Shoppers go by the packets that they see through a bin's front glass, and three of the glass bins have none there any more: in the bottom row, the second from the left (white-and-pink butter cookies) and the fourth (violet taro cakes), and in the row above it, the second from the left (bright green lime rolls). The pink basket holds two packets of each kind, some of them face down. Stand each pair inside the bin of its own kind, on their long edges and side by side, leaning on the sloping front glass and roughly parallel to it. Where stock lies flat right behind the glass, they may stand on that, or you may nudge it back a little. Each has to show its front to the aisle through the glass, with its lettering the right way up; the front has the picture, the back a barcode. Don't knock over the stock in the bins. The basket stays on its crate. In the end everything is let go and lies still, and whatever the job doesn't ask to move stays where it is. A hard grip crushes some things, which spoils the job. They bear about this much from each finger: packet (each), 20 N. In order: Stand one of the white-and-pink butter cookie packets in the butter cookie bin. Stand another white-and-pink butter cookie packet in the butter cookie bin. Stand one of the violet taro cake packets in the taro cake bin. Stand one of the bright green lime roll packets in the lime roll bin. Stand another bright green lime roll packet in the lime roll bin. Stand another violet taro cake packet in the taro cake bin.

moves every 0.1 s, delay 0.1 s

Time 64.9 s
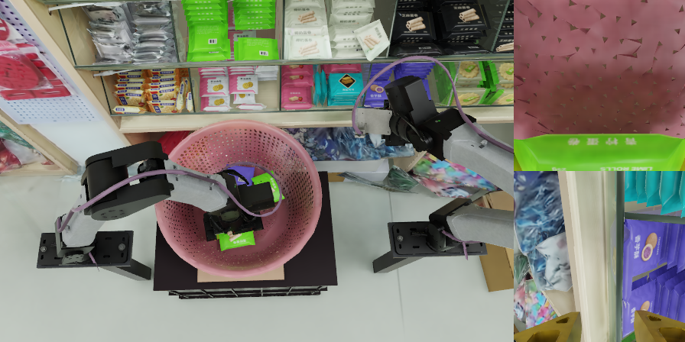C570 R570721361497582557502443582030 L483763308505599491599497515084

R432476472479503530500 L502451525515539498500
R422474479474506532500 L495463517518547502500
R417475480471507532500 L491469512520551504500
R416476476468508530500 L494468510522554506500
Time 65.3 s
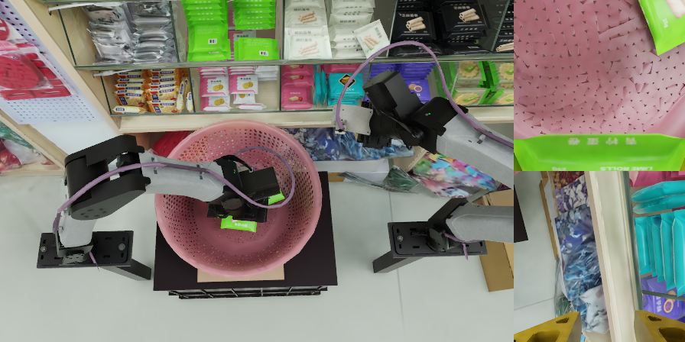C570 R547714355474588539516464592030 L485753316505600507597496475084

R417475472466507528500 L496466510523555507500
R419473467465506524500 L494467511524555510500
R420472463465504521500 L493468513525554512500
R421471459465503519500 L492468513526553515500
